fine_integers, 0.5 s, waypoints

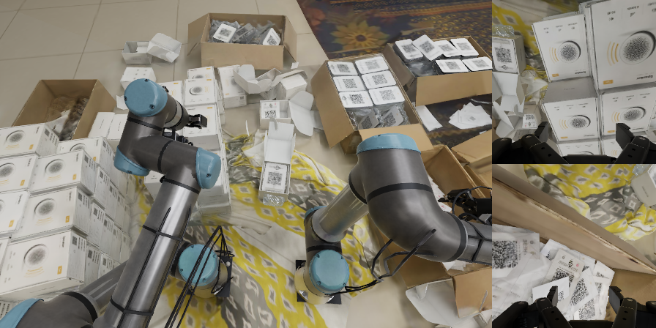R 225 -626 212, 36 32 -87, 70 52 48, 71. L 371 260 434, 50 -1 -86, 1 100 -1, 87. Camera -163 41 1074, 53 3 -85, 5 -100 -1
22459,-62557,21198,12772,25718,6875,7057,37113,26023,43432,51,26134,-164,8742

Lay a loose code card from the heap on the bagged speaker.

20985,-68950,15489,12898,25580,6743,7020,37114,26023,43432,51,26134,-164,8746
